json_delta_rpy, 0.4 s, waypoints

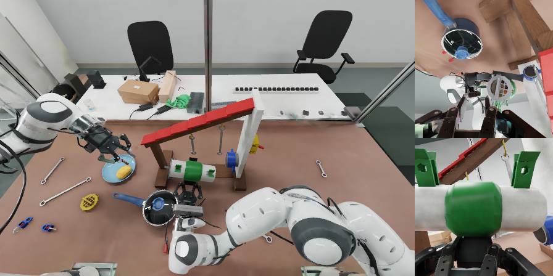R 405 87 205, 99 -7 15, -3 -97 -26, 41. L 421 326 360, -35 -73 -60, 88 -48 7, 32. Camera 69 1 930, 63 0 -78, 0 -100 0

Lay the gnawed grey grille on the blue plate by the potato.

{"right": {"position": {"x": -1.8, "y": -4.3, "z": -0.6}, "rotation": {"roll": -2.3, "pitch": -0.2, "yaw": -1.0}, "grip": 0.01}, "left": {"position": {"x": -2.9, "y": -57.1, "z": -38.5}, "rotation": {"roll": -20.0, "pitch": -6.7, "yaw": 10.6}, "grip": 0.37}}
